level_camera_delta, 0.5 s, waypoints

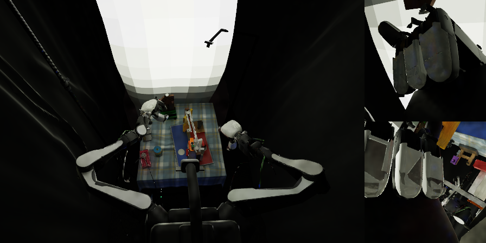R 252 1037 517, -46 89 -7, 37 12 -92, 84, tips 37 130 72, 41 20 87, 26 79 3, 39 82 -12, 57 74 -22. L -84 980 653, 87 44 21, -18 -10 98, 32, tips 23 -101 81, 24 -48 86, 19 -76 14, 35 -76 4, 52 -75 -7. Camera 1162, 1 85 52, 100 -1 0

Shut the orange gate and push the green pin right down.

R500500500500500500504t500499500i500501500 L553476387494508514508t500499500i500501500
